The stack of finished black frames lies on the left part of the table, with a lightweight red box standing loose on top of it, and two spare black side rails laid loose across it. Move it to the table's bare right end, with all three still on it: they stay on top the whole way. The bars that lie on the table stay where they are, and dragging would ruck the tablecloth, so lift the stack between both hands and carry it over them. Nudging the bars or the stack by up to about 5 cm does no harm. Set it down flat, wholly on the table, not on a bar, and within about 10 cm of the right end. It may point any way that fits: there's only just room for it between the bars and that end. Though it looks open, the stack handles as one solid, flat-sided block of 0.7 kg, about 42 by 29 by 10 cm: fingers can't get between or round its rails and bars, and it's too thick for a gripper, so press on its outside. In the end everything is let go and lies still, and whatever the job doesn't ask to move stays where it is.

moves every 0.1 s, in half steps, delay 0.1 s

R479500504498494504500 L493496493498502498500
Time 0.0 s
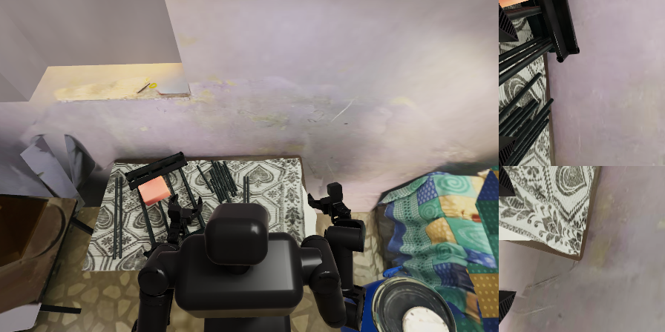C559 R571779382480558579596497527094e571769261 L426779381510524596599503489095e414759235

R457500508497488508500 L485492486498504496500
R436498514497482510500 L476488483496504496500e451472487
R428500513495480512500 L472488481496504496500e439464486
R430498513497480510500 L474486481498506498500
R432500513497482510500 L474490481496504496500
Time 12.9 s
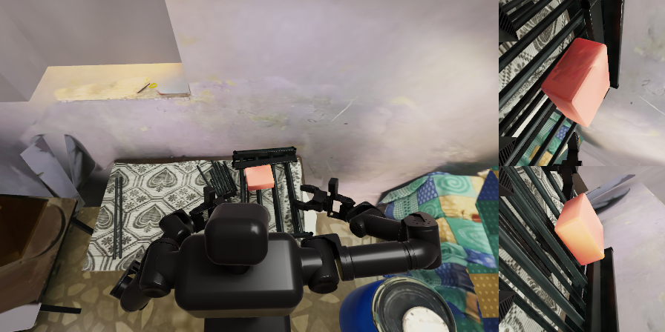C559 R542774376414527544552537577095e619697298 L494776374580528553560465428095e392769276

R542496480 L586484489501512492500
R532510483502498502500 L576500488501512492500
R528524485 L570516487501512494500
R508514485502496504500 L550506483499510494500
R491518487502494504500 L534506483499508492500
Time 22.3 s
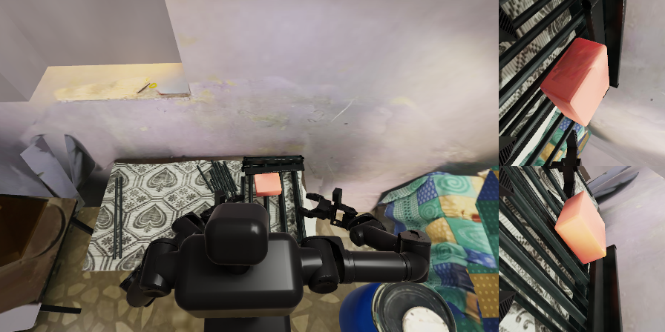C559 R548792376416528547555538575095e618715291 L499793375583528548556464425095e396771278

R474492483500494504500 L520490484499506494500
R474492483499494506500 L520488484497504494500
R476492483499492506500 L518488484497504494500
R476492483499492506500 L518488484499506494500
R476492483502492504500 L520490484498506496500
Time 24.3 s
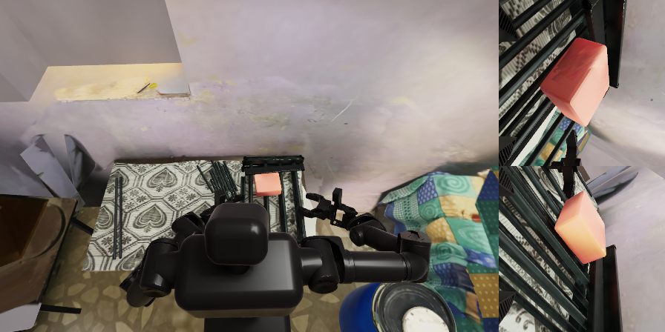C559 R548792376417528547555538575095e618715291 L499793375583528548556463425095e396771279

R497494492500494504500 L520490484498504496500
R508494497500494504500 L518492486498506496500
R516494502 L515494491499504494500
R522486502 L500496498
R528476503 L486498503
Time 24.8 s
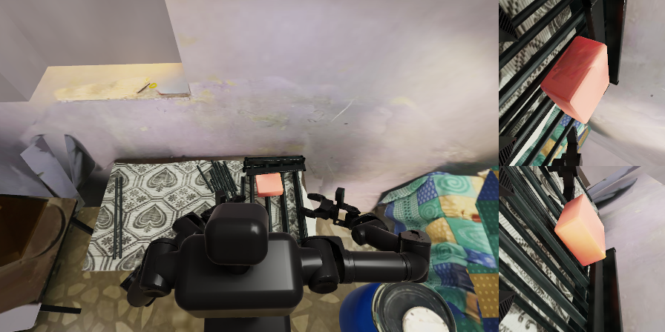C559 R551791376414526545552539576095e619712292 L501793374585526546553461424095e395770279

R534462501 L470478503
R532450497 L459460504
R525442494 L453434503
R519440492 L449422503
R509466493 L469448505
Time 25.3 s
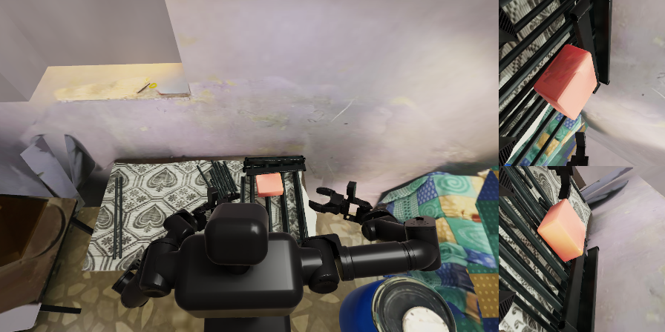C559 R560777377415526545552539576095e619699297 L492781374585526545552460425095e390768278

R499492494 L490482503
R497502494
R496500496
R496500498
hold
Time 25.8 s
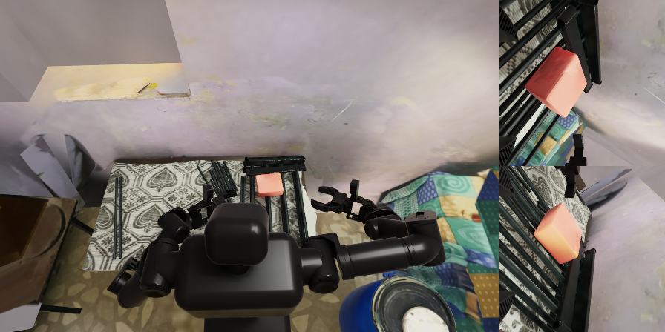C559 R560776376415527545552539576095e618694299 L490779374585526546553461424095e388766278

hold
hold
hold
hold
hold
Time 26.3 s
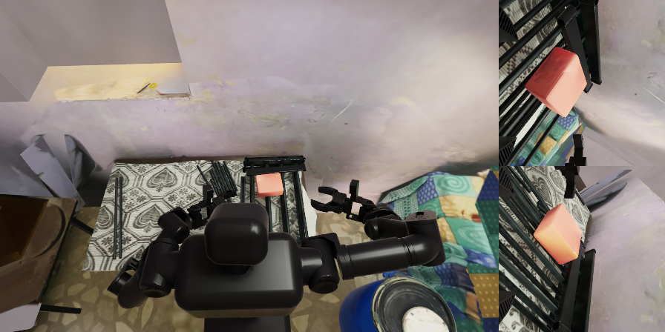C559 R560776376415527545552539576095e618694299 L490779374585526546553461424095e388766278

hold
hold
hold
hold
hold
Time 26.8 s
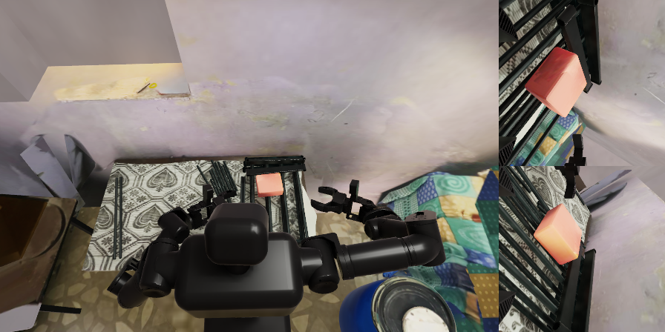C559 R560776376415527544552539576095e618694299 L490779374585526546553461424095e388766278

done
